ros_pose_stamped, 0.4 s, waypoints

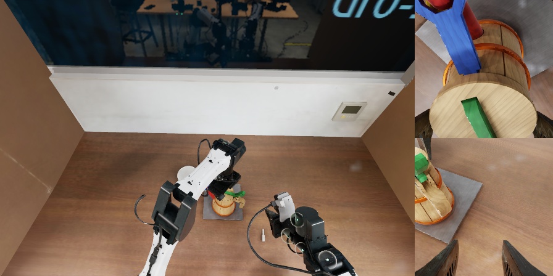R 259 -156 167, 77 31 -57, 37 -93 0, 33. L 341 6 134, -8 -8 -99, 78 -63 -1, 73. Camera -45 70 889, 66 1 -75, 3 -100 1
right_pose: {position: {x: 0.2594, y: -0.1560, z: 0.1671}, orientation: {x: -0.869, y: -0.167, z: -0.458, w: 0.089}}
right_gripper: {position: 0.0330}
left_pose: {position: {x: 0.3409, y: 0.0059, z: 0.1345}, orientation: {x: 0.901, y: 0.430, z: -0.052, w: 0.017}}
left_gripper: {position: 0.0733}

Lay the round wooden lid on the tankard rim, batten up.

right_pose: {position: {x: 0.2594, y: -0.1559, z: 0.1671}, orientation: {x: -0.869, y: -0.167, z: -0.458, w: 0.090}}
right_gripper: {position: 0.0335}
left_pose: {position: {x: 0.3426, y: 0.0050, z: 0.1404}, orientation: {x: 0.902, y: 0.429, z: -0.046, w: 0.026}}
left_gripper: {position: 0.0627}
